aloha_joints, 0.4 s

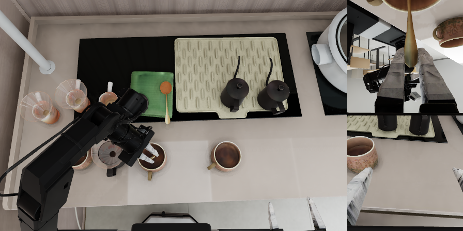R joints 0 2 -2 2 4 -3, 130 -322 136, 98 7 -17, 7 -100 4, 101. L joints -35 119 -106 68 -33 -91, 257 49 132, -29 -51 -81, 84 -55 4, 16. Camera 154 -1 853, 30 -1 -95, 0 -100 1
[-0.608, 2.068, -1.857, 1.193, -0.575, -1.595, 0.16, -0.003, 0.032, -0.032, 0.040, 0.067, -0.045, 1.00]

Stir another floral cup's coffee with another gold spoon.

[-0.677, 2.072, -1.898, 1.219, -0.514, -1.546, 0.00, -0.003, 0.032, -0.032, 0.040, 0.067, -0.045, 1.00]
